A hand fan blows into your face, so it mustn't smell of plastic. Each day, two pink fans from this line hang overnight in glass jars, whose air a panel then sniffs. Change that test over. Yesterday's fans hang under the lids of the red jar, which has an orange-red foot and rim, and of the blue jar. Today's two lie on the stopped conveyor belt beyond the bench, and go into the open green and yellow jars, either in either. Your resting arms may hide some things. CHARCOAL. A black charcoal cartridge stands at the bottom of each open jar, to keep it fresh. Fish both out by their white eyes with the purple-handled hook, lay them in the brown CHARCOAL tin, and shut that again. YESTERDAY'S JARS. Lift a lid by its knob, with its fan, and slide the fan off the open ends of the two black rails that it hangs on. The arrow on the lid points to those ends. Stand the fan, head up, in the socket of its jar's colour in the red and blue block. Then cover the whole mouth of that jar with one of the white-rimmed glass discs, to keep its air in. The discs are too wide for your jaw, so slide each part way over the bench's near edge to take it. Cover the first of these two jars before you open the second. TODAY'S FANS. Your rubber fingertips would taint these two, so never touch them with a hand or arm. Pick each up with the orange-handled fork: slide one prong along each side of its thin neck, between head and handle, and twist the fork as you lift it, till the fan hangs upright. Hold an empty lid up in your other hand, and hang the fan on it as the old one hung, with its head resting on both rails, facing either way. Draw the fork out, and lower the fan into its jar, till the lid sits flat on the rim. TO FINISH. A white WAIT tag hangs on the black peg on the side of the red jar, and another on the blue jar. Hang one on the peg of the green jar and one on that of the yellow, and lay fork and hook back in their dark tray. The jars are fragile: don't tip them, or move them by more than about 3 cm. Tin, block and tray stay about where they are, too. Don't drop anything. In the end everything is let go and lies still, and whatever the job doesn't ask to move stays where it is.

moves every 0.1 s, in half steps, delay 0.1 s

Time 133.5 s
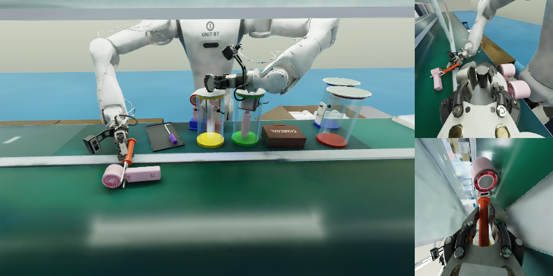C529 R423603392543523413487597519020e378525491 L496545437407508537537500593024e608504459

R510464501488498527490
R514452499484498533490 Le496480492
R516444499484498533490 Le493476490
R516444499484498535490
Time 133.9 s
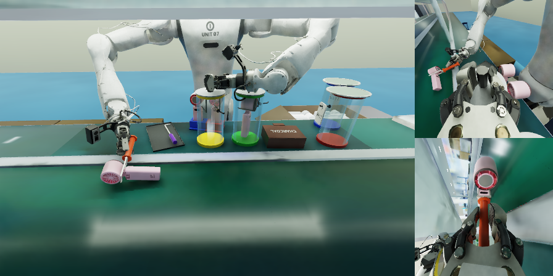C529 R424597392539525411465593511020e376520494 L496545437407507537537500593024e608502458

R516448499484496535490
R518450499484496535490
R518452499484496535490 Le494482494
R520452501484494535490 Le494478492
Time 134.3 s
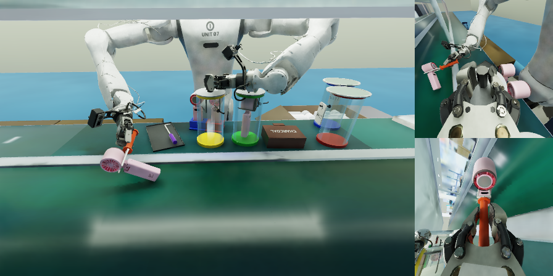C529 R427589393534526410440580500020e374516497 L496545437407507536537500593024e607501457

R520456501484494535490e493494518
R520456499484494535490e495496518
R522454499486494535490
R522456501486494535490 Le494482494
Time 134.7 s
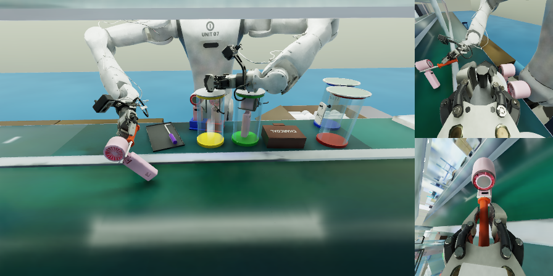C529 R429583393531528409421560491020e373514500 L496545437407507537537500593024e606498456

R526454500486494535490 Le492478492
R528454500488496537490
R532456502490496537490
R534456502490496537490
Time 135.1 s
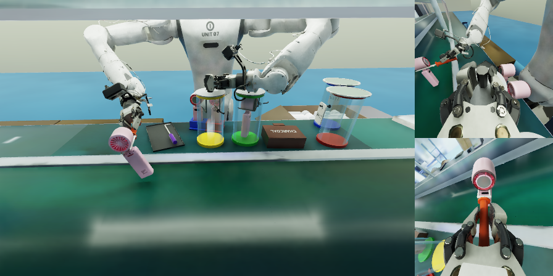C529 R434575394524530408406531485020e372513500 L496545437407508537537500593024e605496455

R534460502490496537490
R538464502490496537490 Le494482494
R537464510492494533490 Le492480494
R533464516492492529490
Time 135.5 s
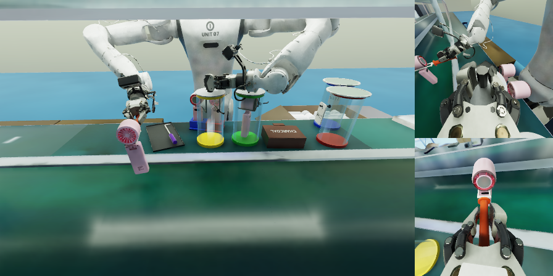C529 R438570395519532407402508483020e372511501 L496545437407507536537500593024e604494455

R519456549493476518490 L502482500
R507452580494462508490 L502462500
R488450595496460504490 L500426500
R482450599498458500490 L498404504
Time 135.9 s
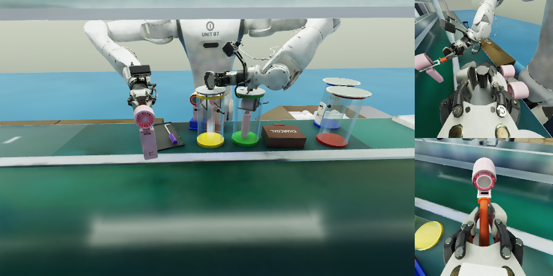C529 R441563409538531413409499459020e370505514 L496539436407508536536499593024e605490456

R481452593498460500490 L498402502498500502490
R481452583496464500490e518442595 L498414502
R486458573496468500490e518444567 L488448499500488500490
R490468567498472500490 L480472493500478500490
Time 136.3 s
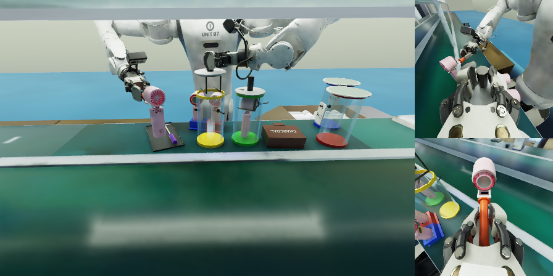C529 R439554429564531429426499433020e372495537 L494523435405508529529500596024e609482460

R491474557500476500490 L467488492500466500490
R491474547498480500490 L455486485500458500490
R492476539498484500490 L445486483502454500490
R494480534498486498490 L437486480502452502490
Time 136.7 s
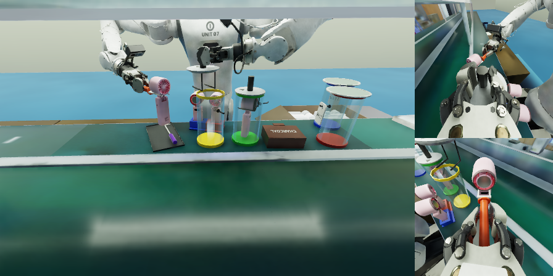C529 R438550439572531439436498423020e375490543 L486522428400509500500500600024e609479461

R496482528498486498490 L435488486500458502490
R495484524500488500490 L433488490500466500490
R497484518498490500490 L444492493500476500490
R497484516498492498490 L454492499500484502490e470520474
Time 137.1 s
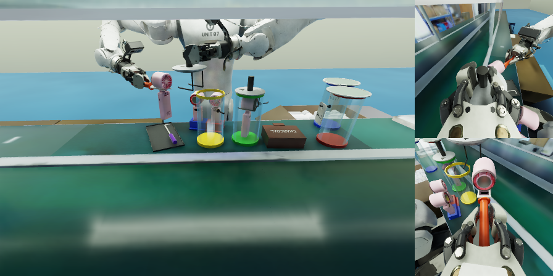C529 R437548444578532446443498418020e377488547 L475520423405508471471501596024e605479458

R499486514498494498490 L470494502502490502490e483522481
R499486512498494498490e504484502 L478494503502494502490
R500490506e502486496 L486496505
R500496502 L492498508
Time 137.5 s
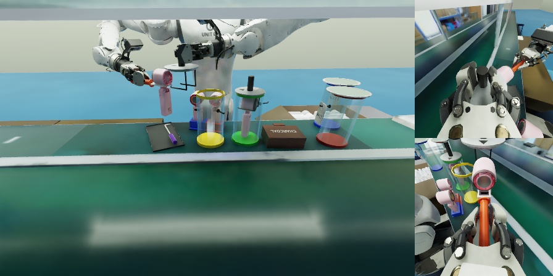C529 R436547447580531449447498415020e377486548 L470519422407508465465501594024e601481455

R502496500 L496498506
R502494498 L496496506
R502494498 L496496506
R502494500 L498498506
R502496500 L498498506
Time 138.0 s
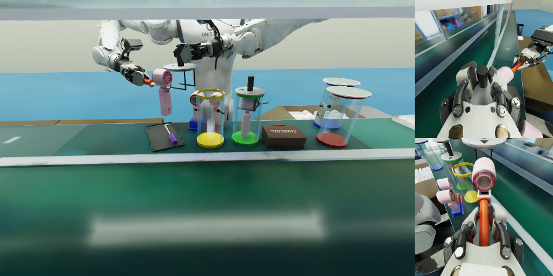C529 R436546447580531449447498415020e377486547 L470519422407508465465500594024e601481454

L498498504
hold
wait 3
R516498491
R529496480500496500490
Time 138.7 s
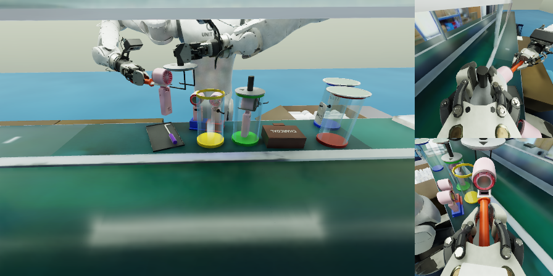C529 R437546446580531448446498416020e377486546 L470519422406508466466500594024e601481454

R539496478
R541498476
R543500477
R545500477
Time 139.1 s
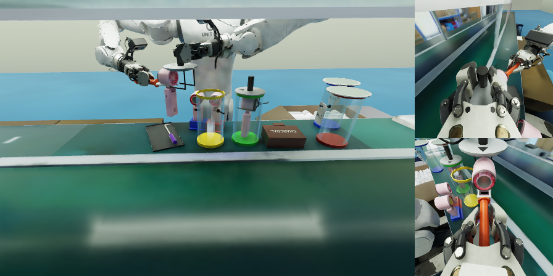C529 R445546441581531450448498415020e374489541 L470519422406508466466500594024e601481454

R545498477
R543498477
R527498486
R521498489
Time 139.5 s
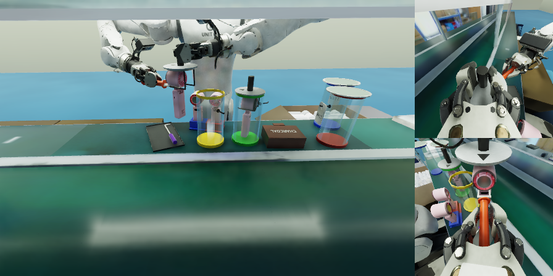C529 R452546438581530450448499415020e372493535 L470519422406508466466500594024e601481454

R521500485
R519498489
R516498493
R516498491
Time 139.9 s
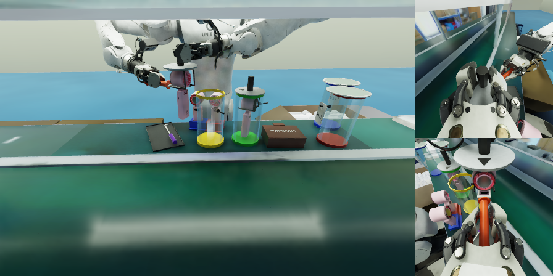C529 R455546435581531450448499415020e371494532 L470519422406508466466500594024e601481454

R512498493
R504504498
R500510498
R500512498
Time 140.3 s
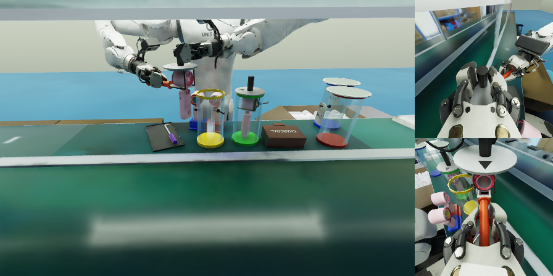C529 R457547435581530450448498414020e370495530 L470519422406508466466500594024e601481454

R498510498
R498510498
R498512498
R498514498
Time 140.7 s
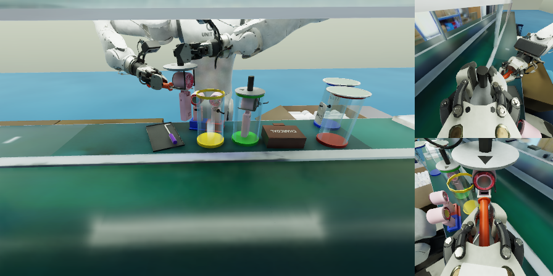C529 R457548435581530450448498414020e370496529 L470519423406508466466500594024e601481454

R498510498
R498506498
R498506498
R498506500
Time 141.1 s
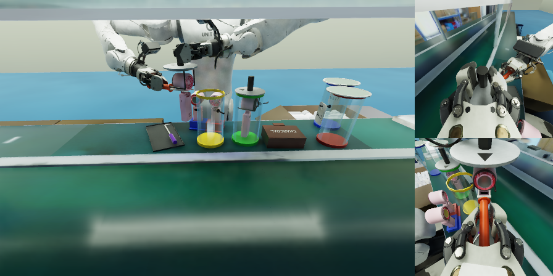C529 R457549435581530450448498414020e370496529 L470519423406508466466500594024e601481454

R496504500
R498502498
R498502498
hold
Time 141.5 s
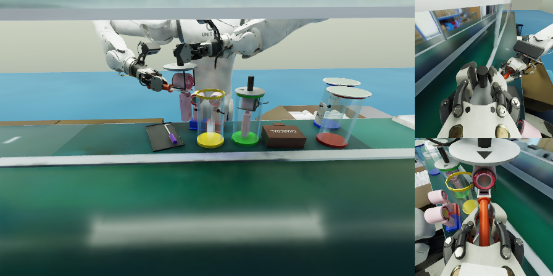C529 R457549435581530450448498414020e370496529 L470519423406508466466500594024e601481454

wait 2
R488500509
R475500516
R463502520
R459502522
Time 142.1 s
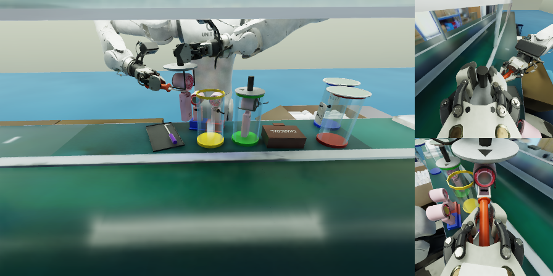C529 R453549437581530450449498414020e371494533 L470519423406508466466500594024e601481454

R459502522
R465502520
R473502514
R479502511
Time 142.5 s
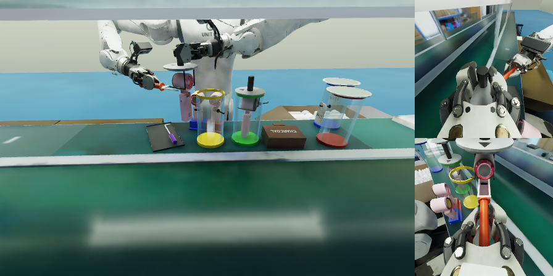C529 R446549441581530450448498414020e373490538 L470519423406508466466500594024e601481454

R483502511
R486502509
R488500507
R492500506
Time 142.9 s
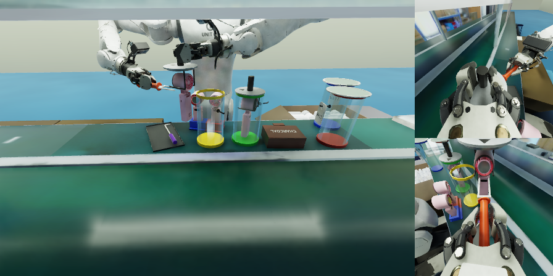C529 R444549442581530450448498414020e374489540 L470519423406508466466500594024e601481454

R492502506
R490502507
R488500507
R490500505
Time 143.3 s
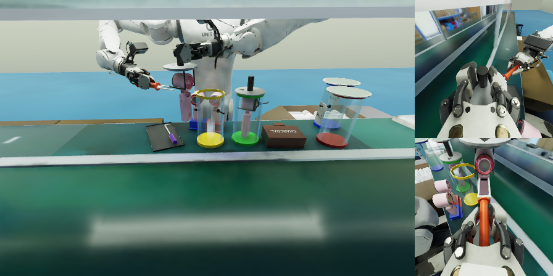C529 R442549444581530450448498414020e374489541 L470519423406508466466500594024e601481454

R496500502
hold
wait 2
R498526506502510500490 L502476504
R496550508502520500490 L504452508
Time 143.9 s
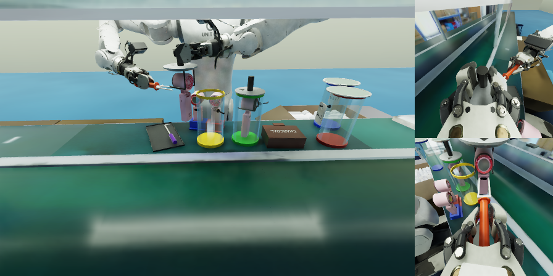C529 R441551443579530447446497416020e374489541 L470519423406509466466500594024e602479455

R497590518502534500490 L507412514498504502490
R497614522502544498490 L509392517498506502490
R502636534506548496490 L521382521496506504490e547482543
R502640536506550498490 L532386526496506504490e553494549
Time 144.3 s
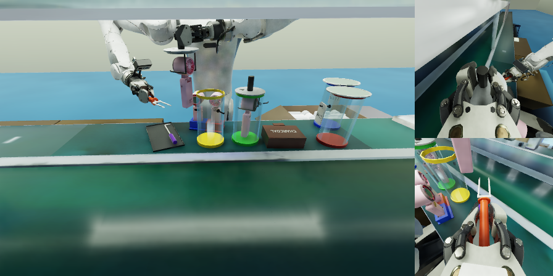C529 R438571445559529425422496437020e372493534 L472501426405509469469499595024e608475462

R502634536508546498490 L558412527498506504490
R506622534506540498490e491604380 L576434528496508502490
R509596521504522498490 L591472523498506502490
R515580519506506498490 L593494523498504502490
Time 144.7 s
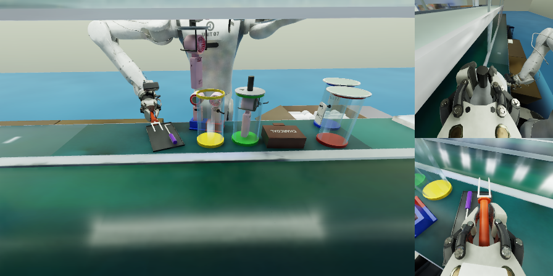C529 R437596450535531412407498463020e370509516 L488488433403507476476500597024e621478477

R504554506 L569528514
R504542504 L541542508500496500490e528544540
R502528502 L518568505502494500490e513540513
R502522502 L506580502502492502490
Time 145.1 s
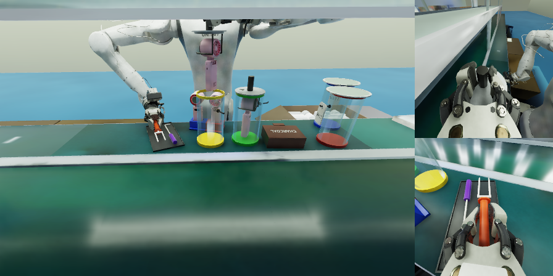C529 R437604451534532412407499463020e371517509 L496498434404507473473502596024e627484485

R502510500498500500523 L502580500504492500490
R502504500498500500523 L500574502504492500490
R502500498500500500519 L498562502502494500490
L498558504504496500490
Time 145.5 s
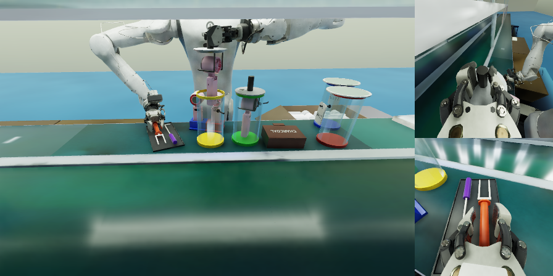C529 R438605450534531412407498463041e372518508 L496510434405507468468501595024e628488484

L500548502502496500490
L500544502502496500490e498524492
L500538502502496500490e498524494
L500532500
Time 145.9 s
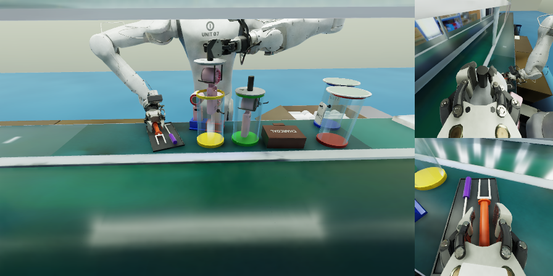C529 R438605450534532412407498463041e372518508 L496519434406507465465500594024e627492482

L498524500500496500490
L500524500
L498520502
L498518502
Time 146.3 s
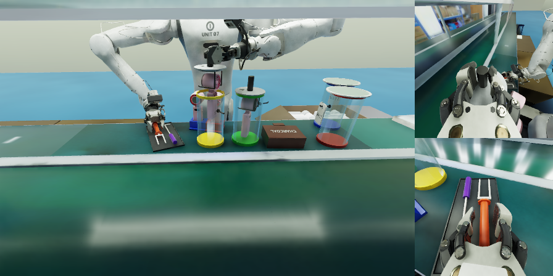C529 R438605450534532412407498463041e372518508 L496523434407507464464500593024e627494481

L500512500
L500506500
hold
hold
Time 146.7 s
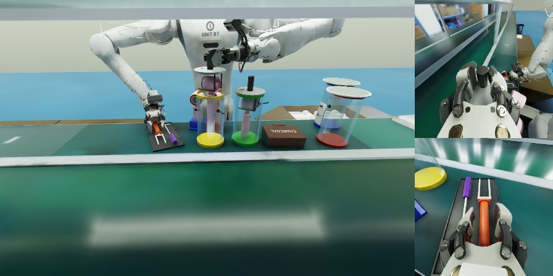C529 R438605450534532412407498463041e372517509 L496524434407507464464500593024e626495480

hold
R500478502 L502516500498496500490
R498458502 L502534500498492500490
R498454502498500502500 L502556500500484500490
R498462500 L500560500502480500490
R500476502 L498544506504486500490
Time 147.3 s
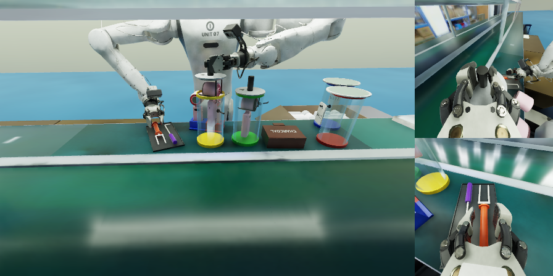C529 R437597451534532412407497463041e370513513 L497533433412506453453502588024e625498477

R498484502 L498534508502490500490
R500488502 L498530504500488500490
R500488502 L498532504502490500490
R502492500 L498522504502494500490e494524496
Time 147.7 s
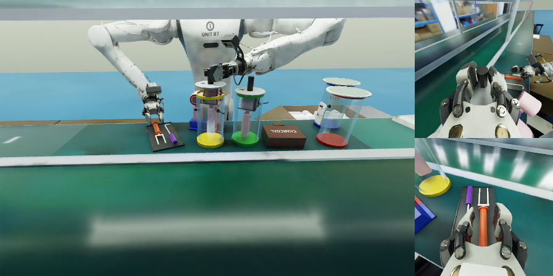C529 R437594451534532411407497463041e370510515 L496539433416507446446502584024e622502474

L498518502500496500490e496522500
L500514500500496500490
L500512500
L498510500500496500490
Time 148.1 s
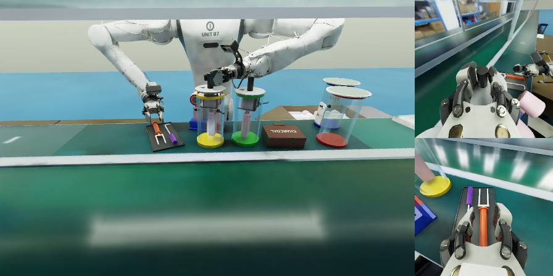C529 R437594451534532411407497463041e370509515 L497542433417507444444501583024e621506474

L498508500
L498508504
L500508502
L500512502
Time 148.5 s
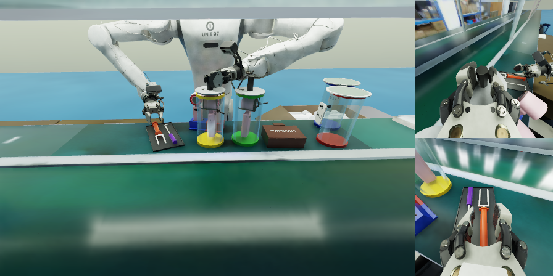C529 R437594451534532411407497463041e370509515 L496544433418507443443501582024e621507473

L500508500
L500504500500500500527
L498500500500500500527
L498500502500502500523
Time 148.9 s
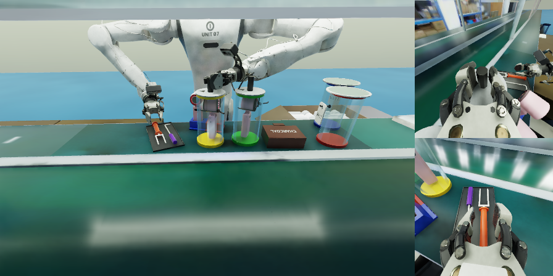C529 R437594451534532411407497463041e370509515 L496545433418507443443502582044e620507473

L500500502500502500507
hold
hold
hold
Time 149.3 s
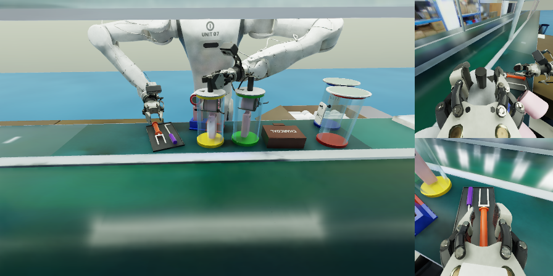C529 R437594451534532411407497463041e370508516 L496545434418507443443501582050e621506474

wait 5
R478500501 L500480500500508500500
R454500503 L498458502500518500500
R440502500 L500434498498524500500
R444500499 L500422498498528502500
R458500498 L525432490498520500500
